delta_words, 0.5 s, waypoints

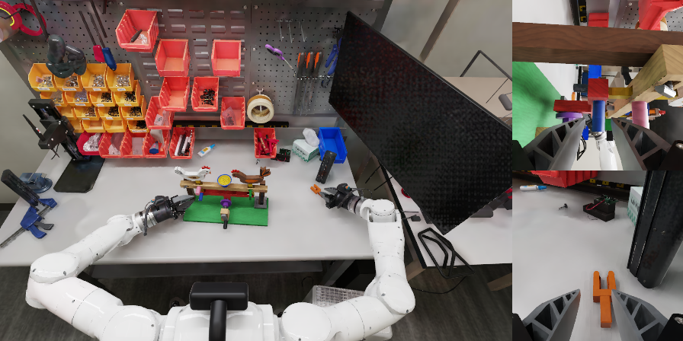R 344 994 669, -53 49 69, 79 1 61, 29. L -234 933 579, 88 -5 47, -6 -100 2, 24. Camera 1046, 3 78 62, 100 -3 0

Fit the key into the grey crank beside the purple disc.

R right 9 down 3 away 4 tipaway 0 open 1 L right 0 tipaway 0 open 1
